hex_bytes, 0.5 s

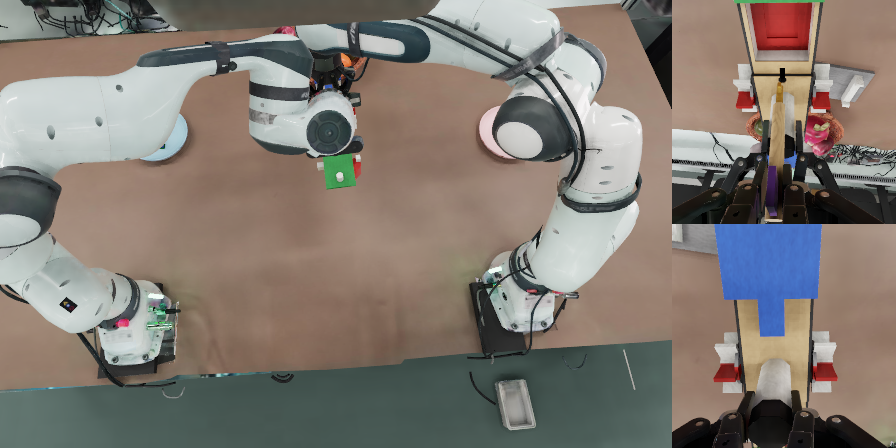R -18 833 626, 9 97 -24, 99 -6 12, 31. L -18 766 592, -1 69 72, -99 10 -11, 13. Camera 1121, 0 94 34, 100 1 0

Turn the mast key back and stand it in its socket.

800800800800800800FFD80D8018087ED81980BFFD
